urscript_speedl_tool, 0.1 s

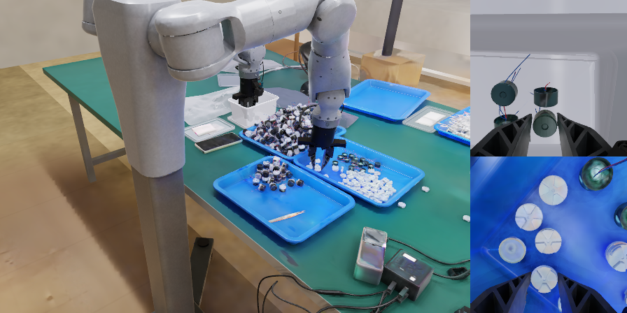R 259 629 996, 0 100 0, 99 0 -11, 19. L 47 621 1377, 0 100 -1, -77 -1 -64, 20. Camera 651, 0 51 86, 100 0 0

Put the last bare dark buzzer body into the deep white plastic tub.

speedl(in_tool([0.000, 0.000, 0.000, 0.02, -0.02, -0.03]), a=5) # right
rq_move(167) # right
speedl(in_tool([-0.004, -0.005, 0.000, 0.00, 0.00, 0.00]), a=5) # left
rq_move(167) # left
